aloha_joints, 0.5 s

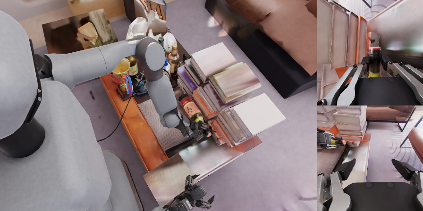R joints -93 74 28 115 13 -25 0, 421 -204 175, 81 13 -57, 15 -99 0, 100. L joints 163 82 -57 -74 -71 4 -35, 592 37 74, 70 -25 -67, -71 -16 -68, 28. Camera 185 -212 1099, 19 44 -88, 92 -40 0
[2.853, 1.439, -0.990, -1.295, -1.236, 0.077, -0.616, 0.28, -1.620, 1.285, 0.487, 2.004, 0.235, -0.433, 0.000, 1.00]

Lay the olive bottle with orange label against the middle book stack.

[2.897, 1.483, -0.999, -1.105, -1.216, 0.096, -0.323, 0.00, -1.620, 1.285, 0.487, 2.004, 0.235, -0.433, 0.000, 1.00]
